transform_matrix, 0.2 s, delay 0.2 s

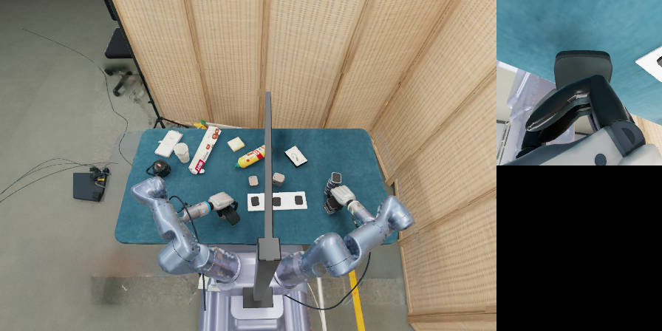R 356 -373 74, -16 37 -92, 92 40 0, 57, tips -25 92 116, -40 139 132, -35 80 77, -48 80 63, -63 77 56. L 283 133 80, -43 -40 -81, 68 -73 0, 46, tips 14 95 112, 33 136 133, 34 76 83, 44 79 65, 61 78 58. Camera -173 17 1266, 52 3 -85, 4 -100 -1
right matrix: -0.364 0.917 -0.162 0.356 0.840 0.399 0.367 -0.373 0.401 -0.003 -0.916 0.074; gripper: 0.057; thumb: -0.025 0.092 0.116; index: -0.040 0.139 0.132; middle: -0.035 0.080 0.077; ring: -0.048 0.080 0.063; little: -0.063 0.077 0.056
left matrix: 0.590 0.682 -0.432 0.283 0.553 -0.731 -0.399 0.133 -0.589 -0.003 -0.808 0.080; gripper: 0.046; thumb: 0.014 0.095 0.112; index: 0.033 0.136 0.133; middle: 0.034 0.076 0.083; ring: 0.044 0.079 0.065; little: 0.061 0.078 0.058

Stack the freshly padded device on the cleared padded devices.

right matrix: -0.366 0.916 -0.163 0.356 0.838 0.400 0.370 -0.371 0.405 -0.001 -0.915 0.066; gripper: 0.039; thumb: -0.025 0.092 0.117
left matrix: 0.591 0.681 -0.433 0.283 0.552 -0.733 -0.399 0.133 -0.589 -0.003 -0.808 0.081; gripper: 0.029; index: 0.033 0.135 0.133
